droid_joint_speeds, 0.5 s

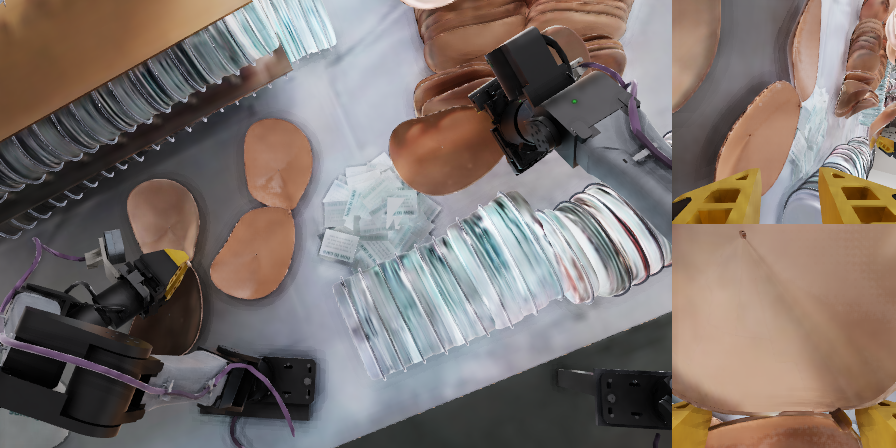R joints 33 108 90 -49 -2 88, 371 -62 140, 32 24 -92, -75 -53 -39, 71. L joints 72 94 48 -78 53 46, 171 416 110, 65 -57 -50, 31 -40 86, 25. Camera 54 20 932, 21 18 -96, 4 -98 -17

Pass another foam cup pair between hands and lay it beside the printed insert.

[0.14, 0.16, 0.33, -0.20, -0.04, -0.20, 0.38, -0.51, -0.37, -0.12, 0.29, 0.10, -0.53, 0.54]
